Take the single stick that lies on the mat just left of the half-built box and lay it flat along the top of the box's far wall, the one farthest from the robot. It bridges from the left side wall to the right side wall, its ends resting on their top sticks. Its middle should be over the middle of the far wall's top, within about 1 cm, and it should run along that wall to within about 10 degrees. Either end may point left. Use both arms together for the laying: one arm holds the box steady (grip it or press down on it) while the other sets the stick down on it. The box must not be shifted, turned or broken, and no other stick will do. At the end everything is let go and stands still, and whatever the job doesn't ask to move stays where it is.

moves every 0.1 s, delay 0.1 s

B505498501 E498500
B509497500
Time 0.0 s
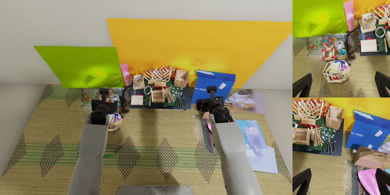C557 R587680363509562578599483502089e581651212 L442684360490562578599515500089e452651210 E500558

B514495500
B517494500
B519493500
B519492500
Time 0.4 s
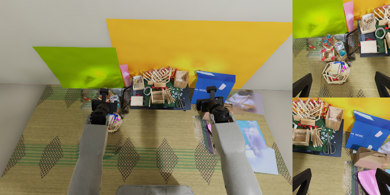C557 R587681363509562578599483502089e581651212 L442684360490562578599515500089e452651209 E500558

B519492500
B519492500
B519492500
B519492500
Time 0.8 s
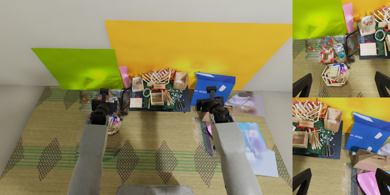C557 R587681363509562578599483502089e581651212 L442684360490562578599515500089e452651209 E500558

B519492500
B519493500
B519493500
B519493500
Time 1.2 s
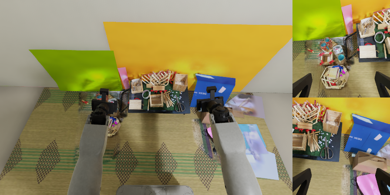C557 R587681363509562578599483502089e581651212 L442684360490562578599515500089e452651209 E500558

B519492500
B519492500
B519492500
B519492500
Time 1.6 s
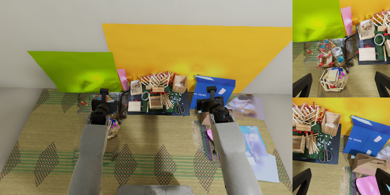C557 R587681363509562578599483502089e581651212 L442684360490562578599515500089e452651209 E500558

B519492500
B519492500
B519492500
B519493500
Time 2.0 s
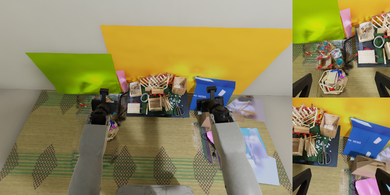C557 R587681363509562578599483502089e581651212 L442684360490562578599515500089e452651209 E500558

B519493500
B519493500
B518492500
B518492500
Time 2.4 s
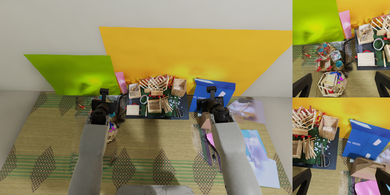C557 R587680363509562578599483502089e581651212 L442684360490562578599515500089e452651209 E500558

B519492500
B519492500
B519492500
B519492500
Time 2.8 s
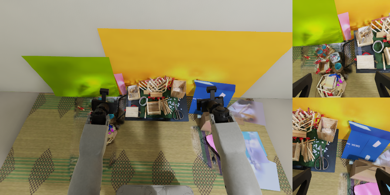C557 R587680363509562578599483502089e581651212 L442684360490562578599515500089e452651209 E500558

B519492500
B519493500
B519493500
B519493500
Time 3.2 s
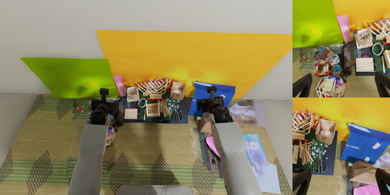C557 R587680363509562578599483502089e581651212 L442684360490562578599515500089e452651209 E500558

B519492501
B519492500
B519492500
B519492500
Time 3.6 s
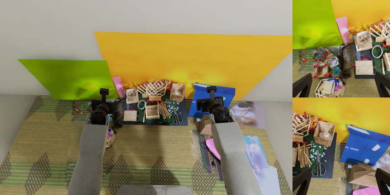C557 R587680363509562578599483502089e581651212 L442684360490562578599515500089e452651209 E500558

B519492500
B519492500
B519492500
B519493500
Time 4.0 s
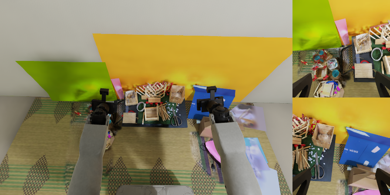C557 R587680363509562578599483502089e581651212 L442684360490562578599515500089e452651209 E500558

B519493500
B518493500
B518492500
B518492500
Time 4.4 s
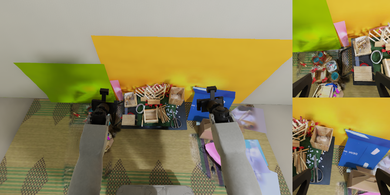C557 R587680363509562578599483502089e581651212 L442684360490562578599515500089e452651209 E500558

B519492500
B519492500
B519492500
B519492500
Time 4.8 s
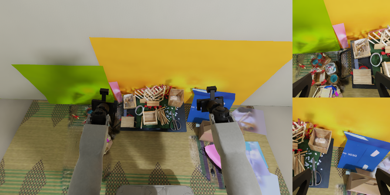C557 R587680363509562578599483502089e581651212 L442684360490562578599515500089e452651209 E500558

B519492500
B519493500
B519493500
B519493500
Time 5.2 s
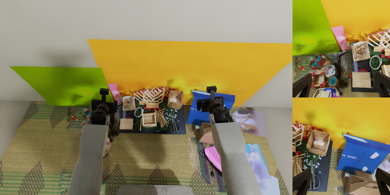C557 R587680363509562578599483502089e581651212 L442684360490562578599515500089e452651209 E500558

B519492500
B519492500
B519492500
B519492500
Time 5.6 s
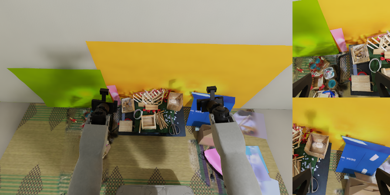C557 R587680363509562578599483502089e581651212 L442684360490562578599515500089e452651209 E500558

B519492500
B519492500
B519492500
B519492500
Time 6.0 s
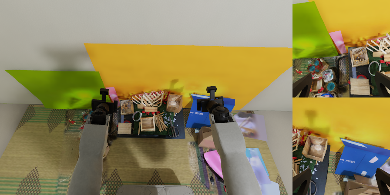C557 R587680363509562578599483502089e581651212 L442684360490562578599515500089e452651209 E500558

B519493500
B519493500
B518493500
B518492500
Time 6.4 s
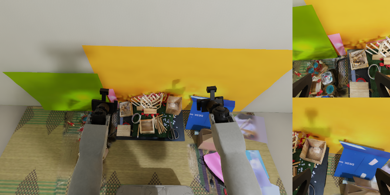C557 R587680363509562578599483502089e581651212 L442684360490562578599515500089e452651209 E500558

B518492500
B519492500
B519492500
B519492500
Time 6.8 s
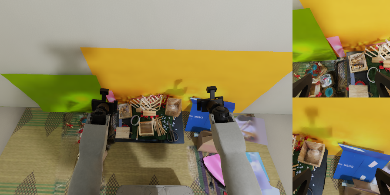C557 R587680363509562578599483502089e581651212 L442684360490562578599515500089e452651209 E500558

B519492500
B519492500
B519493500
B519493500
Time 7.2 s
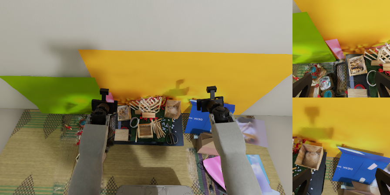C557 R587680363509562578599483502089e581651212 L442684360490562578599515500089e452651209 E500558

B519493500
B519492500
B519492500
B519492500
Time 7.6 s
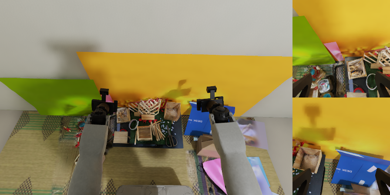C557 R587680363509562578599483502089e581651212 L442684360490562578599515500089e452651209 E500558

B519492500
B519492500
B519492500
B519492500
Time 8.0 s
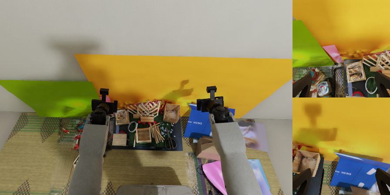C557 R587680363509562578599483502089e581651212 L442684360490562578599515500089e452651209 E500558

B519492500
B519493500
B519493500
B519493500
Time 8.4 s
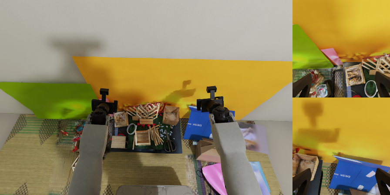C557 R587680363509562578599483502089e581651212 L442684360490562578599515500089e452651209 E500558

B519492500
B519492500
B518492500
B518492500
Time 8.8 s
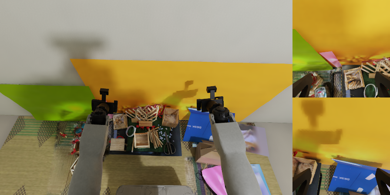C557 R587680363509562578599483502089e581651212 L442684360490562578599515500089e452651209 E500558

B518492500
B519492500
B519492500
B519493500
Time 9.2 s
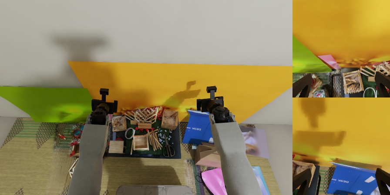C557 R587680363509562578599483502089e581651212 L442684360490562578599515500089e452651209 E500558

B519493500
B519493500
B519492500
B519492500
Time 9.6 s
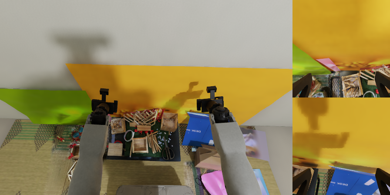C557 R587680363509562578599483502089e581651212 L442684360490562578599515500089e452651209 E500558

B519492500
B514494500
B510496500
B505497500
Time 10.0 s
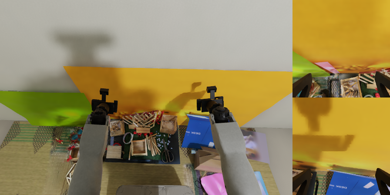C557 R587680363509562578599483502089e580651212 L442684360490562578599515500089e452651209 E500558

hold
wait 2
R500507500e500507500 L500506500e500507500
R500514500e500514500 L500514500e500514500
R500520500e500520500 L500520500e500520500
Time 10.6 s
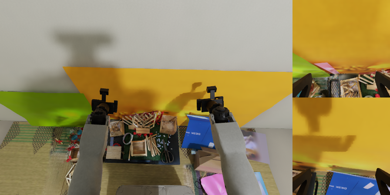C557 R587680363509562578599483502089e581651212 L442684360490562578599515500089e452651209 E500558

R500522500e500522500 L500522500e500522500
R500522500e500522500 L500523500e500522500
R500522500e500522500 L500523500e500522500
R500522500e500523500 L500522500e500523500
